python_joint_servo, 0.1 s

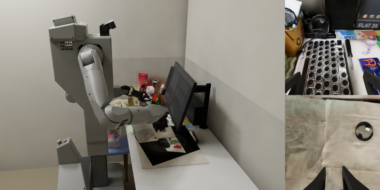R joints -19 -58 48 104 -4 -21 57, 439 -195 50, -1 51 -86, 100 4 1, 23. L joints -32 4 2 -125 5 26 0, 440 235 131, 92 -3 -38, -2 -100 2, 89. Camera 113 -1745 893, 13 93 -34, 99 -14 0
right.servo_j([-0.326, -1.012, 0.843, 1.817, -0.068, -0.366, 0.996])
right.gripper.move(0.023)
left.servo_j([-0.554, 0.065, 0.030, -2.183, 0.092, 0.454, 0.008])
left.gripper.move(0.089)

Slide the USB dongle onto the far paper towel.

right.servo_j([-0.410, -1.008, 0.903, 1.801, 0.046, -0.297, 1.101])
left.gripper.move(0.090)
